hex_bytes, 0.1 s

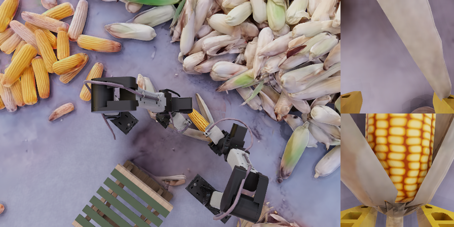R 190 1146 1, -21 95 23, 71 -2 70, 36. L -5 1127 100, 12 98 -17, -71 -4 -71, 64. Camera 1186, -1 99 10, 100 1 0

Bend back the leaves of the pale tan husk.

8058058018067F9802FFF8008008007FD80A8013D6
